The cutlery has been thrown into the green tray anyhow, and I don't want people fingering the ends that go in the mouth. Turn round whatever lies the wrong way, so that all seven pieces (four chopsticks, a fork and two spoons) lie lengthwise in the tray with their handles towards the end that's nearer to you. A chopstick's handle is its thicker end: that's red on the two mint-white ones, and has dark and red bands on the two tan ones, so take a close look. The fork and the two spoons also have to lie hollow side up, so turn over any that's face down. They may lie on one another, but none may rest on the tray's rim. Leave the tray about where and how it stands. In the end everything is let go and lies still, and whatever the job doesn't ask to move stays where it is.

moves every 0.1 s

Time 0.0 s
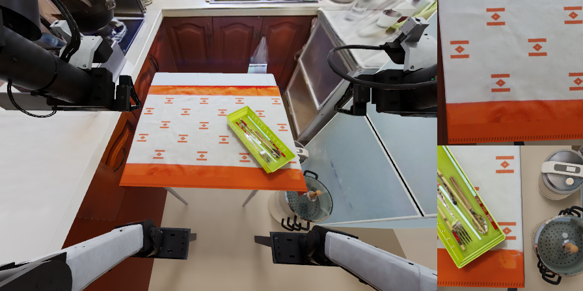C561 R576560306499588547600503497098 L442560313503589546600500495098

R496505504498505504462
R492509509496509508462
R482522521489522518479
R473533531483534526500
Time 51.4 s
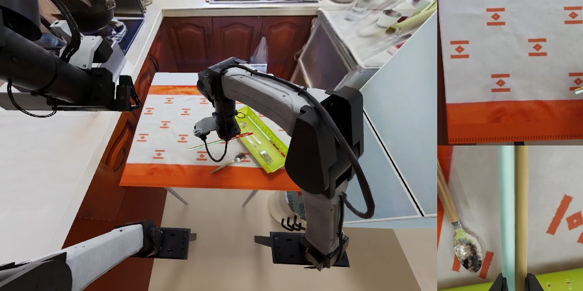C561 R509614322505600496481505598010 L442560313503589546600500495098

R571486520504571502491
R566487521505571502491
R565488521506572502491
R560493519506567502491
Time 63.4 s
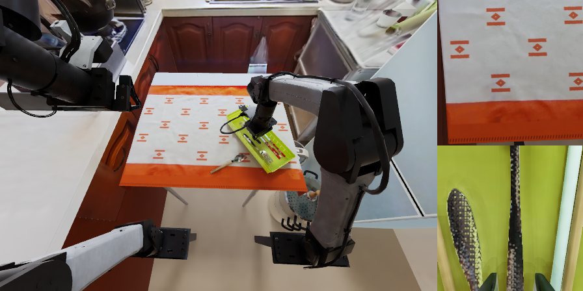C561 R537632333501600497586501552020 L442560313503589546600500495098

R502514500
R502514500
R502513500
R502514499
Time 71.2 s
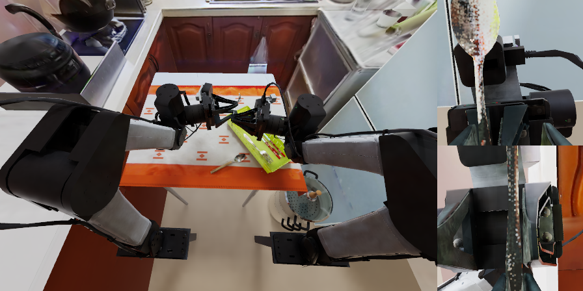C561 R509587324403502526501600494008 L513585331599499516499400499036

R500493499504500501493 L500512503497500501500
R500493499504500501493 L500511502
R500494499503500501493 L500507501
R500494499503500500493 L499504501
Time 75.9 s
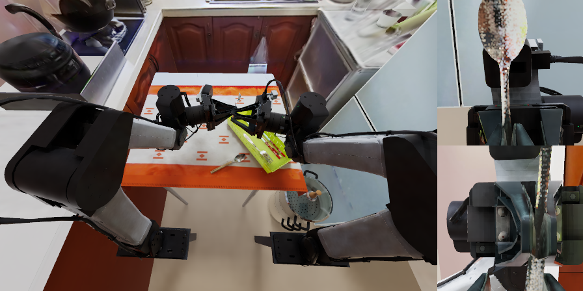C561 R509584324403500526500600500028 L513587332599500517500400500006

R500506499497500500500 L500504500
R500506499497500499500 L500504500
R500506499497500499500 L500504499
R501506499497500499500 L500504499
R511506496 L500503500
R522506494 L500504500
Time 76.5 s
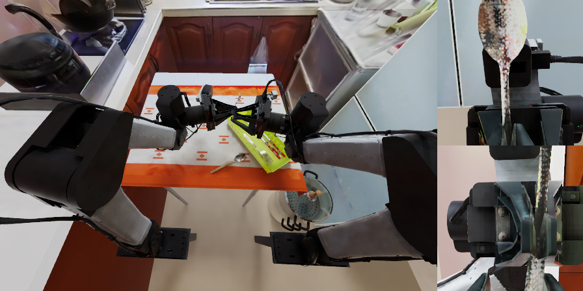C561 R510584323403500525500600500028 L514587332599500516500400500006

R544506492502508494500 L500504500
R564506491507517490500 L499504501
R574507491513526477500 L492503503497499500495
R570521492511530467500 L487499504
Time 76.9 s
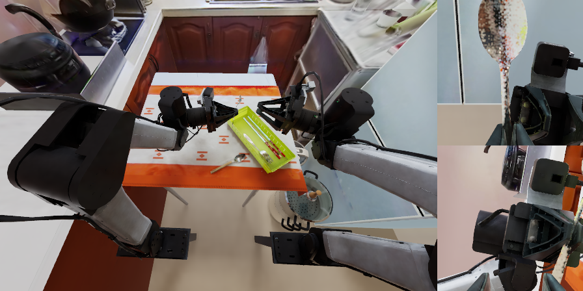C561 R529575323410502544513597522028 L513589332599502516501400503006

R568537495503528455500 L493502503489493503495
R575547498497528444500 L503507499480489506495
R585550497492521432500 L525513492470481518495
R594549491487515421500 L542514489465476528495
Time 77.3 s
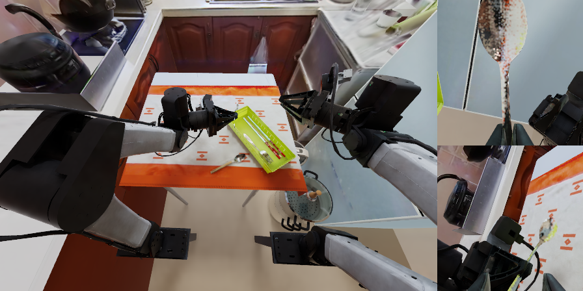C561 R546574329429523567551582526028 L517594330595517525510404525006

R600549482479500412500 L550521489467473543495
R604550474470487406500 L545529494470472555495
R605556467458471407500 L534540495478472569495
R604560458447458411500 L525551492485475578495
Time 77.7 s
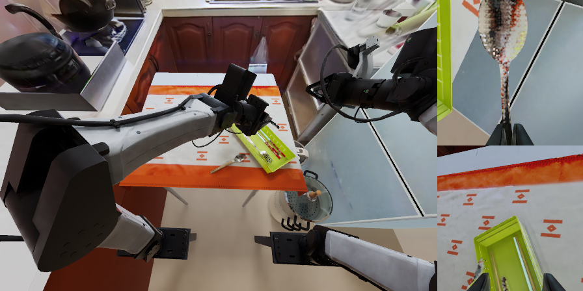C561 R568573337461559571591536520028 L543594326571564530547425548006

R588558449443455427500 L513560487496481583495
R570552441443454443500 L502559484505487584495
R544546436448463463500 L483553488508492568495
R519541434457474481500 L471544494510494551495
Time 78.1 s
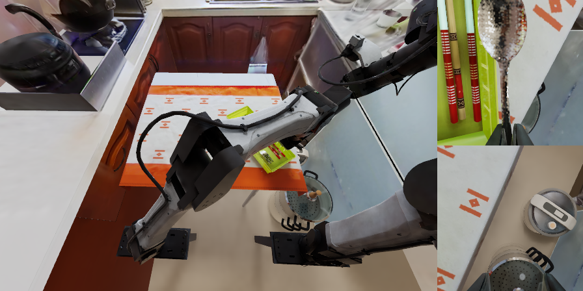C561 R590579337490590541590490542028 L558615319513593535583470547006

R499534436466485495500 L461538500507494532495
R494525449474492501500 L468530510507493518495
R493520459479496503500 L482521511507494507495
R493518464482498504500 L491517511506494503495
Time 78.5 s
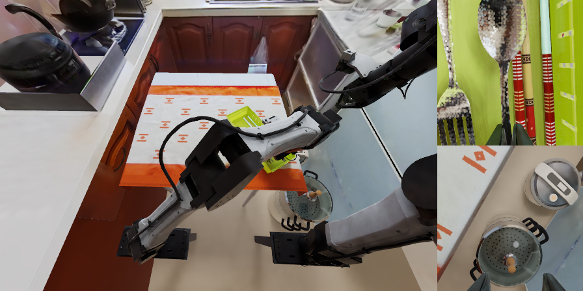C561 R591582331493595530585490551028 L550626318492592537587489547006

R492517467483499505500 L497508511506495500495
R492517468483500505500 L499501511505495499495
R492517468483500506500 L497500509504495499495
R492517468483500506500 L496500508504495500495
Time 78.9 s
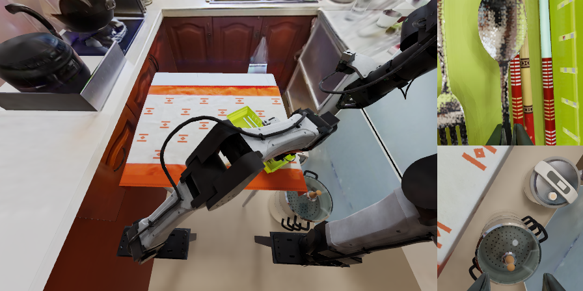C561 R591582330494595530585490551028 L550627319493592539587487547006

R491517468484500506500 L496500508504495500495
R492517469484500506500 L495499508503495500495
R492517469484500506500 L495499507503495500495
R492517469484500506500 L495499507503495500495
R492517469484500506500 L495499507503495500495
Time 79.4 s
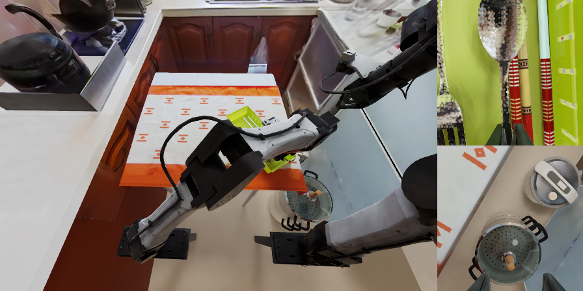C561 R591582330494595529585490552028 L550628319493592539587487547006

R492517469484500506500 L495499507503495500495
R492517470484500506500 L495499507503495500495
R491515473486500505500 L495499507503495501495
R492512478488500504500 L495499506503496501495
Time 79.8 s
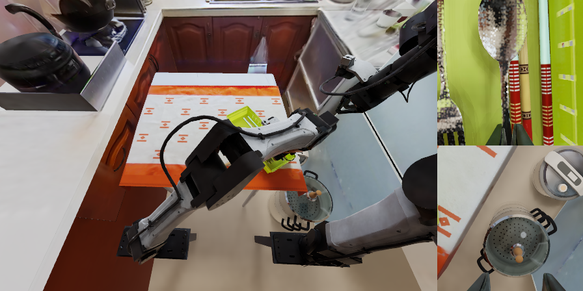C561 R590584327492597524585494552028 L550627320492591540586486549006

R493510482490500504500 L497499504502497501495
R493508484491500503500 L498500502
R494508484491500503500 L498500502
R494508484491500503500 L498500502
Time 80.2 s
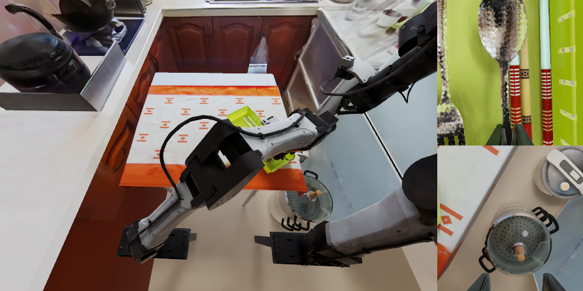C561 R590584326492597523585495552028 L550627320492591541586486549006

R494508484491500503500 L498500502
R494508485491500503500 L498500502
R494508485491500503500 L499500502
R495508487492500503500 L498500502
R495507488493500502500 L499500502
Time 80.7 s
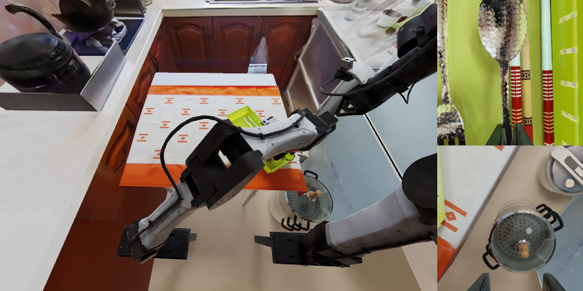C561 R590585325491597521585497552028 L549628320491591541586486550006

R496506489494500502500 L499499501
R496506489494500502500 L499499501
R495506489494500502500 L499499501
R495506489494500502500 L498501501
R496506489494500502500 L497504500
R496506489494500502500 L496506500
R496506490494500502500 L496507500
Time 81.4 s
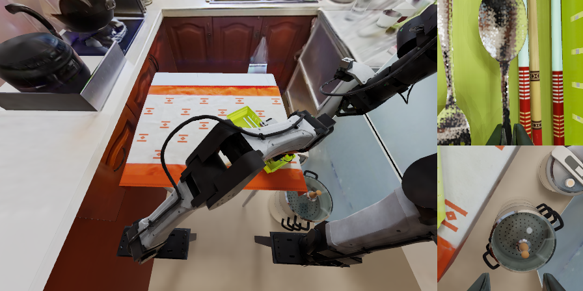C561 R590585325491597521585497552028 L548630320490591540586488550006

R496506490494500502500 L498505501
R496506490494500502500 L499503502
R496506489494500502500 L500503502502499498495
R496506490494500502500 L501502503502499498495
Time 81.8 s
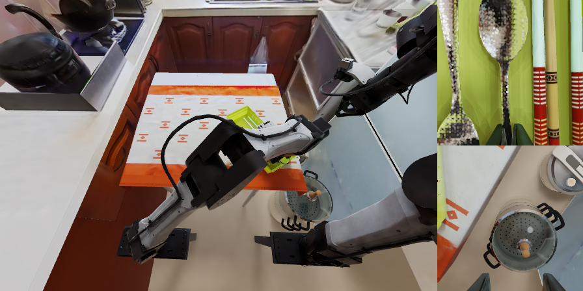C561 R590585325491597520585497552028 L547633319489591540586488550006

R496505491495500502500 L501500503502499498495
R496505492495500502500 L502501503502499498495
R496505492495500502500 L501504502
R497505492495500502500 L501505500
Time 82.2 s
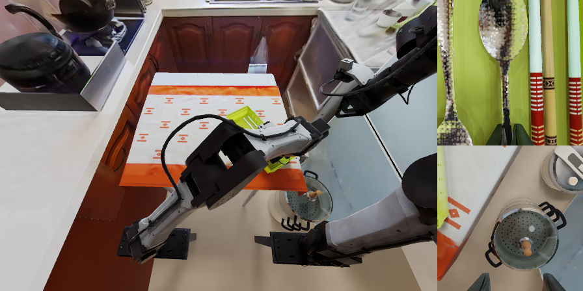C561 R589585324490598519585498552028 L547634320490590542586487550006

R497505493496500502500 L500500500500500500495
R497505493496500502500 L500500500
R497504493496500501500
R497504493496500501500
R497504493496500501494 L501500500500500500514
R497504494496500502494 L501500500500500500507
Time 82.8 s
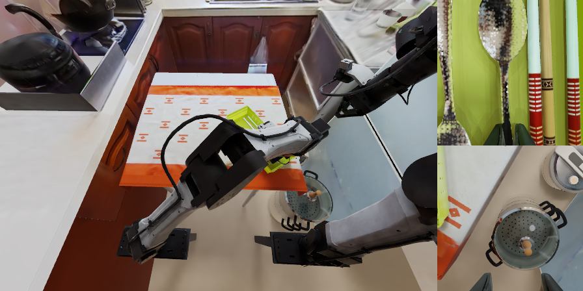C561 R589585324490598519585498552026 L548634320490590542586487550008

R497504494496500502500
R497504494497500502500
R497503495497500501500
R497503495
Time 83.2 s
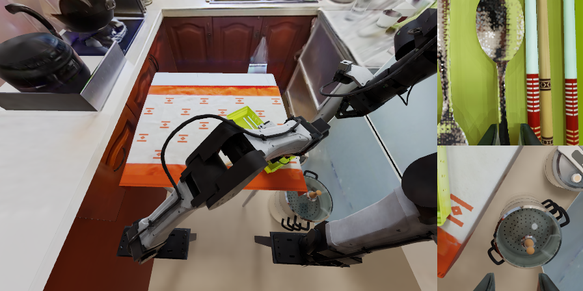C561 R589586323490598518585499552023 L548634320490590542586486550013

R498502496
R498502496
R498502496 L500500499
R498502496 L500487497
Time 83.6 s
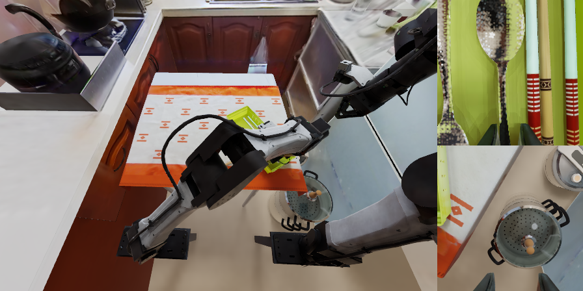C561 R589586323490598518585499552023 L548633320489590542586487550013

R498502496 L501475494
R498502496 L501454492499499497500
R498501497 L500436489499498494500
R495504498 L484432494494494479500
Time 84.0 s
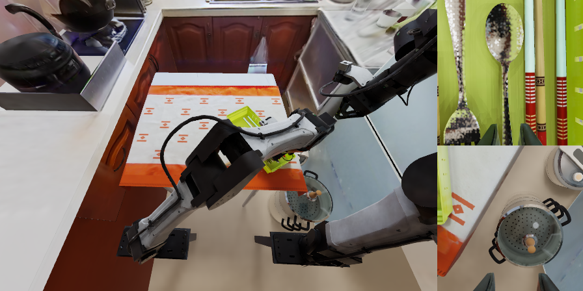C561 R589586323490598517585500552023 L547626319489591540585488552013

R491506499 L471429498489490465500
R475514500497500499500 L454436508488489446500
R459519502497499497500 L451445522490488432500
R445523504498499496500 L455455525498496426500
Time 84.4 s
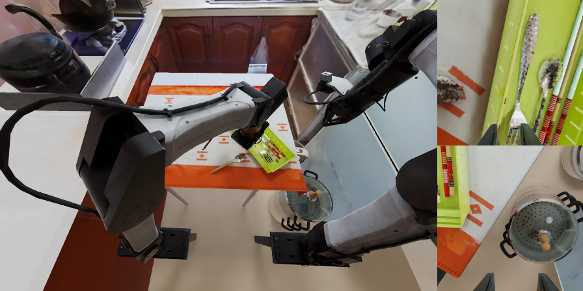C561 R580594321489599507583505555023 L522612321521594527562466570013

R441522505500501494500 L470454527508504422500
R441521508501503494500 L479446529522514425500
R442521510502504494500 L478436530533521429500
R442524510501505494500 L473426529545528439500
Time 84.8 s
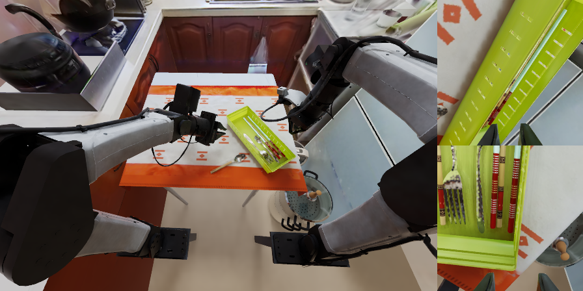C561 R558603321494600502580504560023 L502610330571562534523434572013

R441529510499505494500 L465421526555532448500
R447536509498506495500 L461424519560536462500
R452540508498506496500 L457433509562538474500
R470540508500506497500 L466442498555534485500
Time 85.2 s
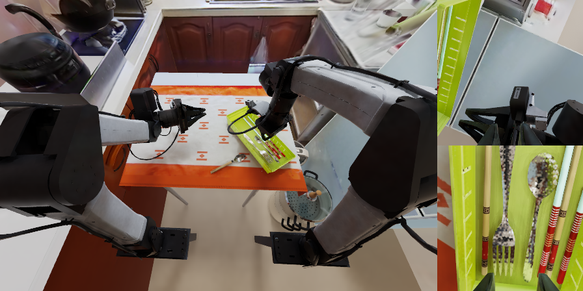C561 R540615322499600497580503560023 L485599343592514536499407538013

R483540508502506498500 L478447492549529494500
R493532508503505499500 L494456484537522499500
R497523509504504500500 L503468482526517501500
R498511511505503500500 L504481483516512501500
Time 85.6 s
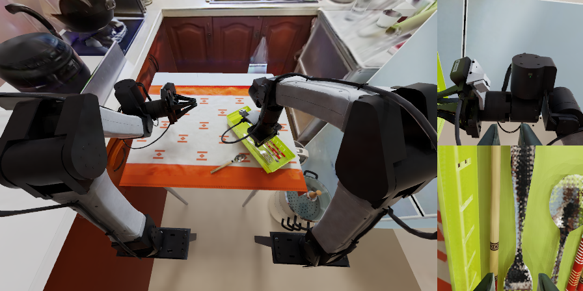C561 R537625322501600496582502558023 L481590343597501522499401511013

R498505509504502500500 L504487487512508501500
R499502507503502500500 L503489490510506501500
R499502504 L503490491509505501500
R500502503 L503491492508505501500
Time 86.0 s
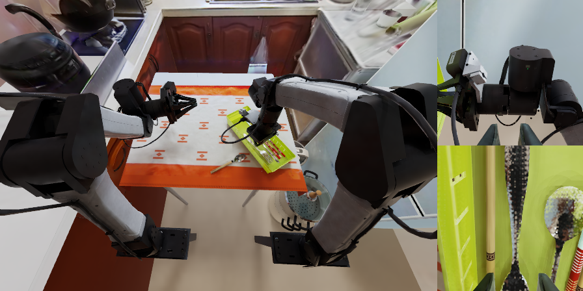C561 R537625323500600498582501557023 L481589342598501520499400508013

R500502503 L503491492508505501500
R500502502 L503491492508505501500
R500501502 L502491492508505501500
R500501502 L502491492508504501500
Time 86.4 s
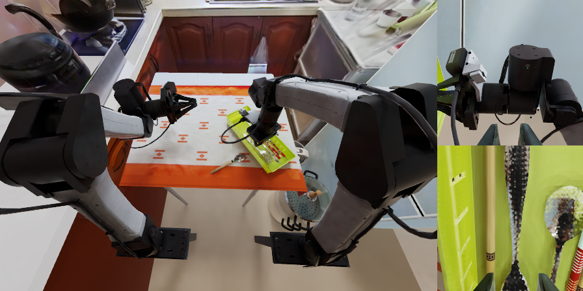C561 R537625323500600498582501557023 L481589342598500520499400509013

R500501502 L502491492508504501500
R500501502 L503491492509504501500
R500501502 L503491492508504501500
R500501502 L502492492508504501500
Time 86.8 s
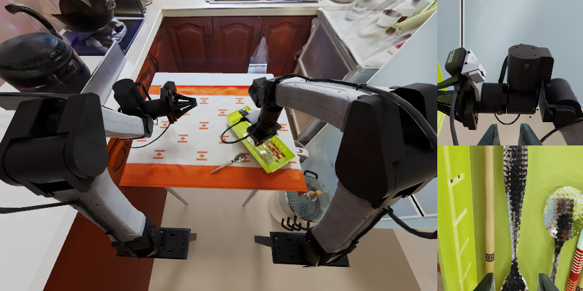C561 R537625323500600498582501557023 L481588342598500520499400508013

R500501502 L503492492508504501500
L503493492508504501500
L502493492508504501500
L503493492507504501500
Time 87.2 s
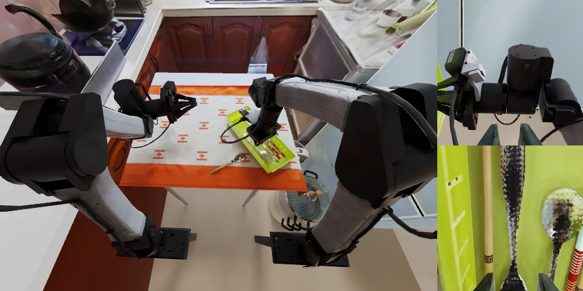C561 R537625323501600498583500556023 L481588342598500520499400508013

L503493491507504501500
L503492491507504501500
L503493491508504501500
L503493491507504501500
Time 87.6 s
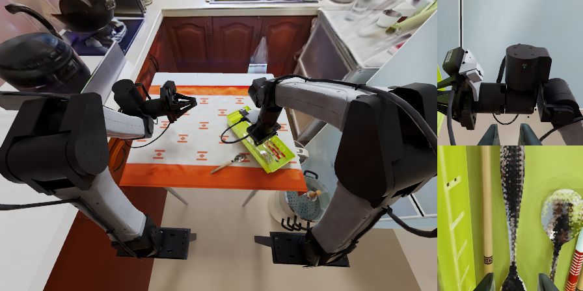C561 R537626323501600498583500556023 L481588343598500520498400508013

L503494491507504501500
L503494491507504501500
L503494491507504502500
L503494491507504502500
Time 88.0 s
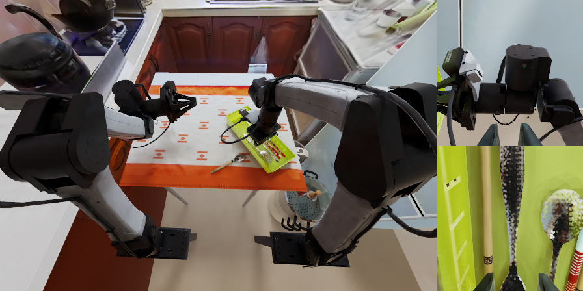C561 R537626323501600498583500556023 L481588343598500520498400508013

L503494491507504502500
L503493491508504502500
L503492491508504502500
L503491491509504502500
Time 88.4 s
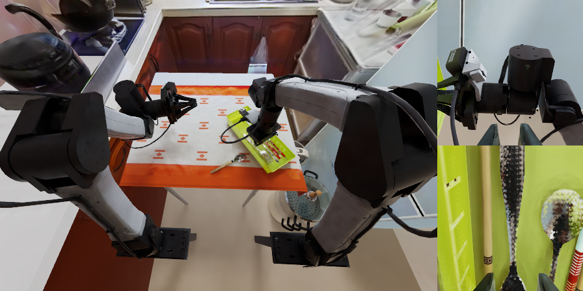C561 R537626323501600498583500556023 L481590343598500520498400509013

L503489491509504502500
L503488491509504501500
L503487491509504501500
L503487491510504501500
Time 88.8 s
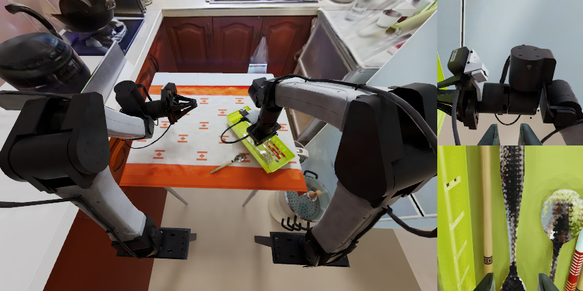C561 R537626323501600498583500556023 L481590343598500520498400510013

L503487491510504502500
L503488491509504502500
L503490491509504501500
L503490491509504501500
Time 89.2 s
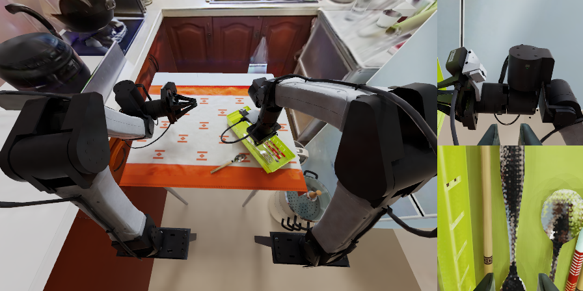C561 R537626323501600498583500556023 L481589343598500520498400509013

R500503499500499500492 L503489491509504502500
R500506499500499500492 L503490491508504502500
R500508498 L503491491508504501500
R501510497 L503491491508504501500
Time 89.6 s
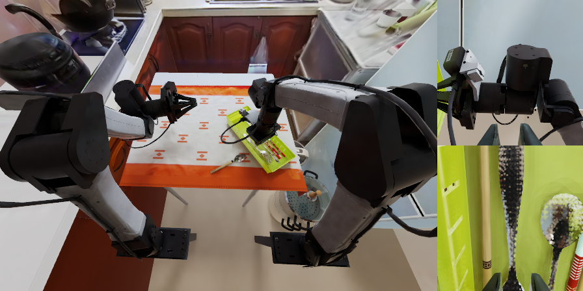C561 R537627324501600499583500556016 L481589343598500520498400508013

R501511496 L503491491508504502500
R500511497 L503491491508504502500
R500511497 L503492491508504502500
R500511498 L503492491508504502500
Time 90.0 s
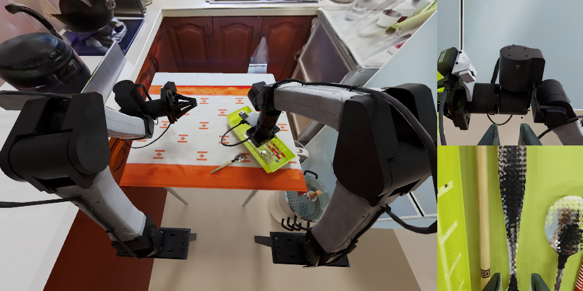C561 R537629323501600499583500556016 L481589343598500520498400509013

R500510498 L503491491508504502500
R500511498 L503489491509504502500
R500511498 L503488491509504501500
R500511498 L503487491510504501500
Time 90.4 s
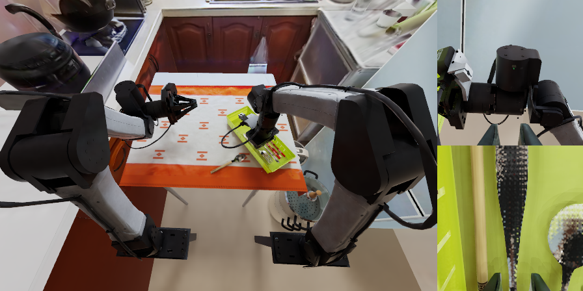C561 R537632323501600499583500556016 L481590343598500520498401510013

R500511498 L503486491510504501500
R500511498 L503486491510504502500
R500510498 L503488491509504502500
R500510498 L503489491509504502500
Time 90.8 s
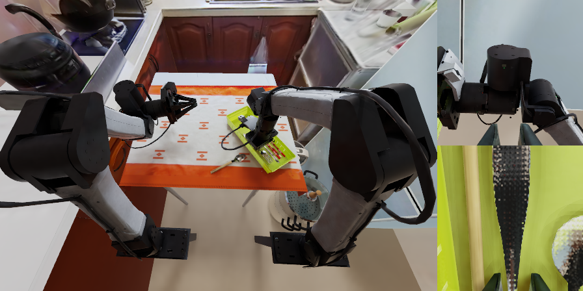C561 R537634323501600499583500556016 L481589343598500520498400509013

R500511498 L503489490509504501500
R500500500500500500500 L503489491509504502500
L503488490509504502500
R500499500 L503488491509504501500
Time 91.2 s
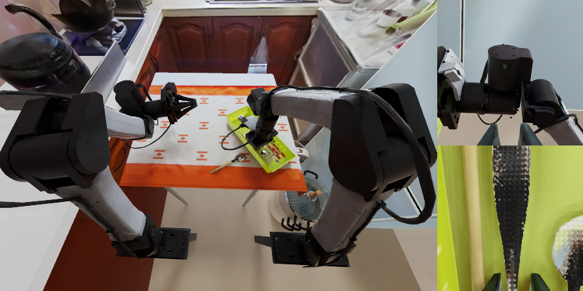C561 R537634323501600499583500556016 L481590343598500520498400510013

L503488491509504501500
L503488491509504502500
L503488490509504502500
L503489491509504502500
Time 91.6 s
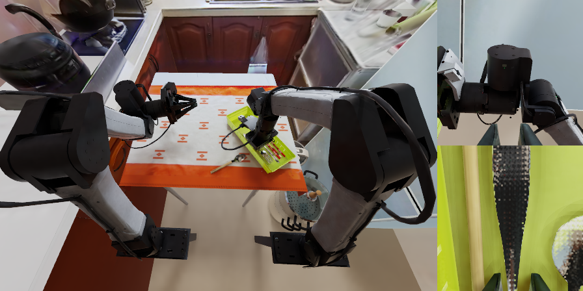C561 R537634323501600499583500556016 L481590343598500520498400510013

L503489491509504502500
L503488491510504502500
L503487491510504501500
L503486491510504501500
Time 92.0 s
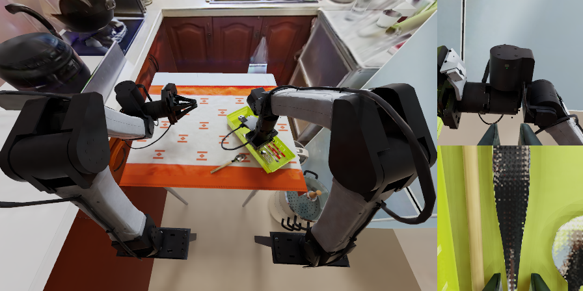C561 R537634323501600499583500556016 L481590343598500520498401510013

L503485491510504501500
L503486491510504501500
L503488491509504502500
L503490491509504502500
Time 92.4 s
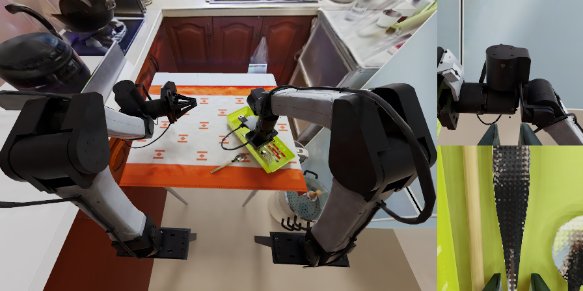C561 R537634323501600499583500556016 L481589343598500520498400508013

L503491491508504502500
L503491491508504502500
L503490491508504502500
L503489491509504502500
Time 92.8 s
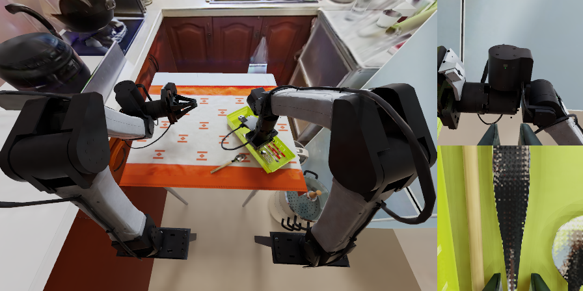C561 R537634323501600499583500556016 L481590343598500520498401510013

L503488491510504502500
L503486491510504501500
L503485491510504501500
L503485491511504501500
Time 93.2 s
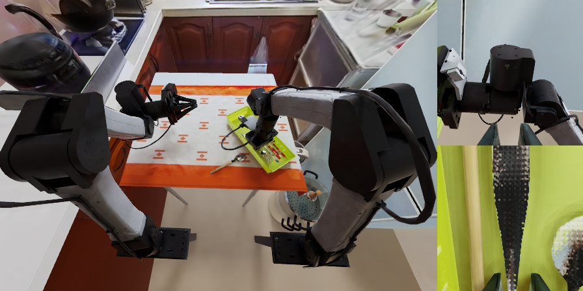C561 R537634323501600499583500556016 L481590343598500520498401510013

L503485491510504501500
L503487491510504501500
L503489491509504501500
L503491491508504502500
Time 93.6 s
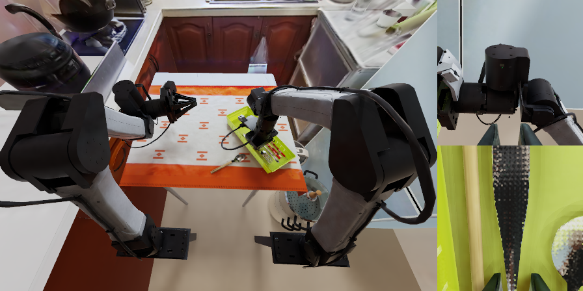C561 R537634323501600499583500556016 L481588343598500520498400508013

L503492491508504502500
L503493491507504502500
L503493491507504502500
L503492491508504502500
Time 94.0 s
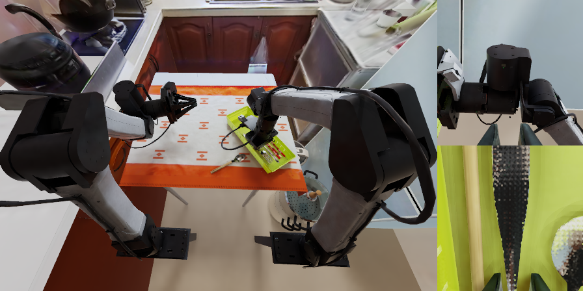C561 R537634323501600499583500556016 L481589343598500520498400509013

L503490490509504502500
L503489490509504502500
L503488490509504502500
L503487490510504502500
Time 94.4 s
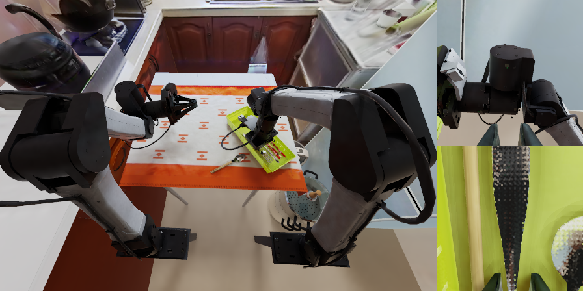C561 R537634323501600499583500556016 L481590343598500520498401510013

L503486490510504502500
L503485490510504502500
L503484490511504501500
L503483491511504501500
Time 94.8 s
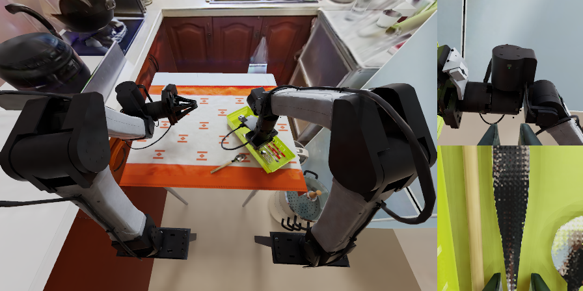C561 R537634323501600499583500556016 L481591343598500520498401511013

L503483491511504501500
L503483490511504501500
L503485490510504502500
L503487490509504502500
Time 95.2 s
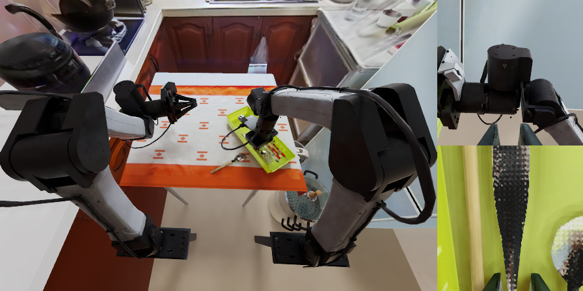C561 R537634323501600499583500556016 L481589343598500520498400509013

L503489490509504502500
L503489490509504502500
L503488490509504502500
L503488490509504502500
